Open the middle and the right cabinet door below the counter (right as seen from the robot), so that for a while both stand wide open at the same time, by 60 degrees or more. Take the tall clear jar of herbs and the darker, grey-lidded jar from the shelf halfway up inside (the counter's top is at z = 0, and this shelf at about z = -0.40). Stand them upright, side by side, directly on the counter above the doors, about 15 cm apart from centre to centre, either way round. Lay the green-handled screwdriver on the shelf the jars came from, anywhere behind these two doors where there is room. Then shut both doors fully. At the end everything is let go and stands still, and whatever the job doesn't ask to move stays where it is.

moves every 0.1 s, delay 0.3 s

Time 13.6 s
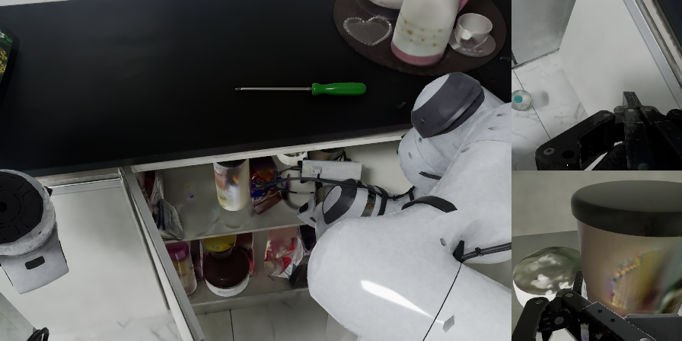C553 R540756462503521598600500497088e576633365 L406672352464583543533468589000e438532261

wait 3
R500500500500500500460
R500500500500500500460
R500500500500500500460
R500500500500500500460
R500500500500500500460
R500500500500500500460
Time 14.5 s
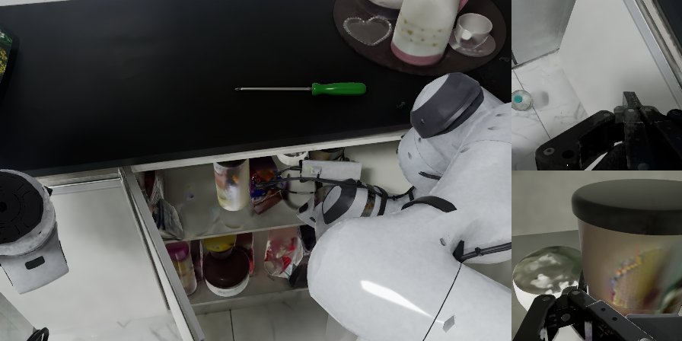C553 R540756462503521598600500497081e576633365 L406672352464583543533468589000e438532261

R500494498
R500489496
R499476489500498500490
R499467484500497499490
R490468462501489500490e529468487
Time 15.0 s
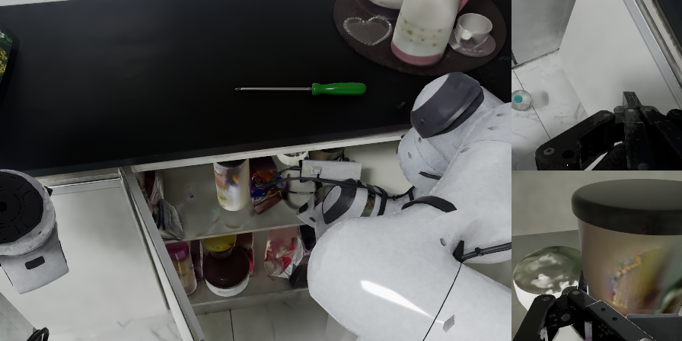C553 R540755461503521598600501497081e577632365 L406672352464583543533468589000e438532261

R482474444501482500490e528469486
R480479434501479501490
R482475438501480500490
R477471443501479500490
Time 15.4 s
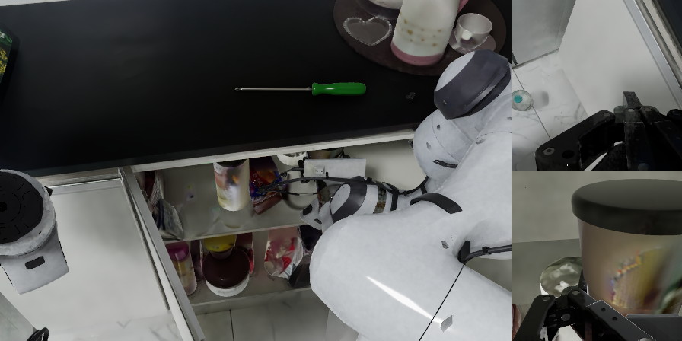C553 R536745451492522597600500508081e582621364 L406672352464583543533468589000e438532261

R478471442501479501490
R480470441501479501490
R480469441501479501490
R479464444500480501490
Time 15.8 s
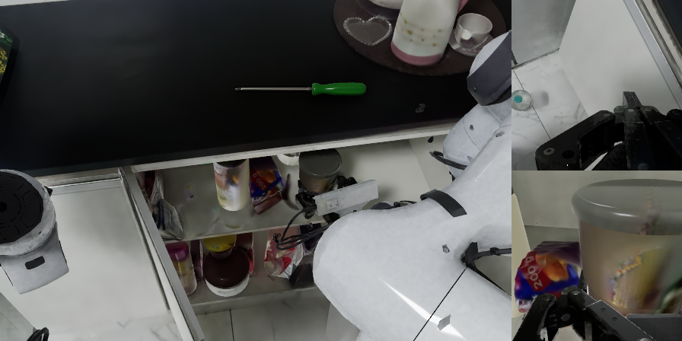C553 R528737425463522590593500538081e589608359 L406672352464583543533468589000e438532261

R478461446500479501490
R477454454500479500490
R475449460500479501490
R473444467500480500490
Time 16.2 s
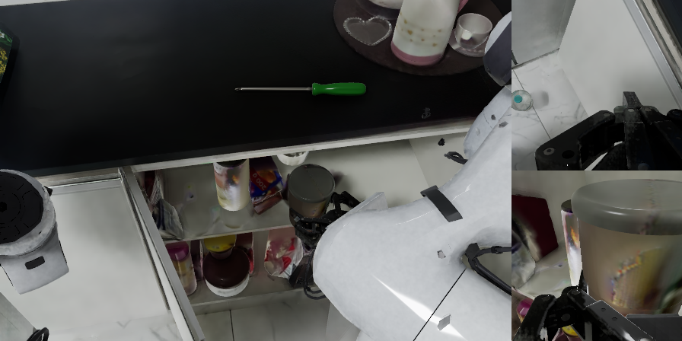C553 R520725401438521575577500564081e588594356 L406672352464583543533468589000e438532261

R473442470500481500490e464438482
R472441476500483500490
R469440478500483501490
R468440482500484501490
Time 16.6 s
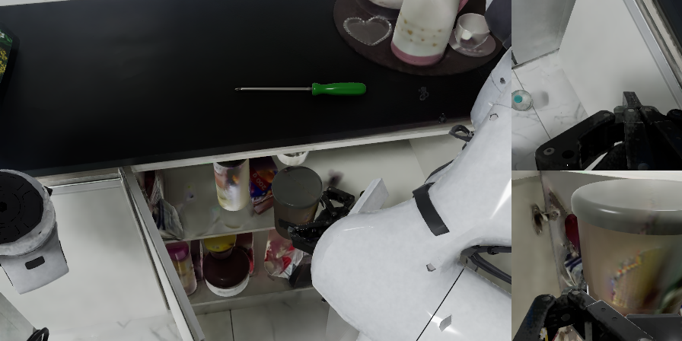C553 R510704386418521554555500583081e579572351 L406672352464583543533468589000e438532261

R468441484499484500490
R466442491499485500490
R463443496500484500490
R462447506500486501490
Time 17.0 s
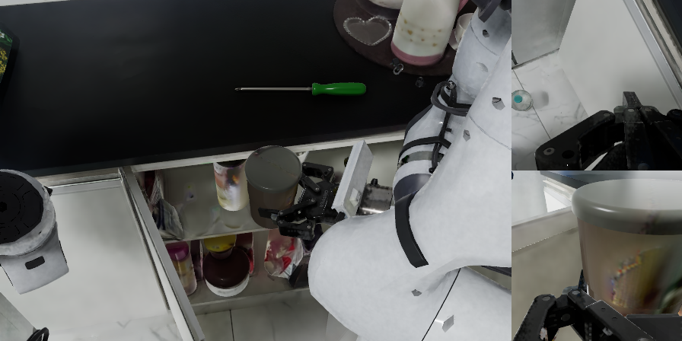C553 R497681378408521533533500594081e562549338 L406672352464583543533468589000e438532261

R462451513499487500490
R461461530499490500490
R461470541499493500490
R463484550500496501490
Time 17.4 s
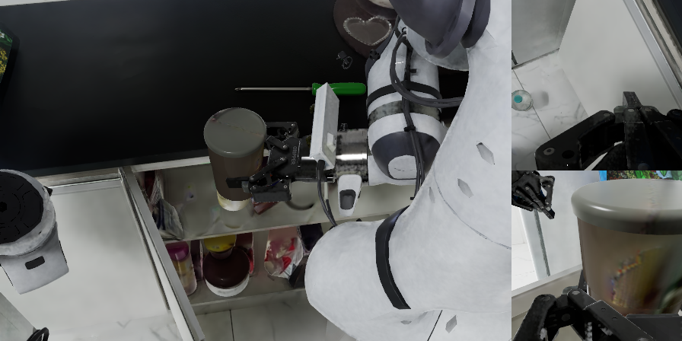C553 R482658379403521512512500599081e543537320 L406672352464583543533468589000e438532261

R464492551500497501490
R468505551
R472513549500498500490
R486522531
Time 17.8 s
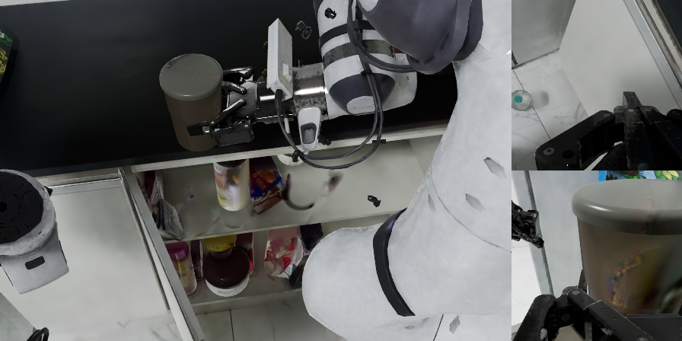C553 R466647396402521503503500600081e539537323 L406672352464583543533468589000e438532261

R496524518
R502518504e499509514
R500511501e496505508
R498505499
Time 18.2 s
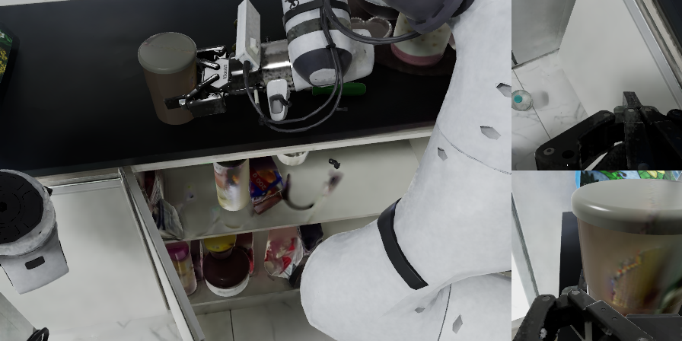C553 R456653413402521501501500600081e543546340 L406672352464583543533468589000e438532261

R500504499
R502502500
R502503499
R501503499500500500514
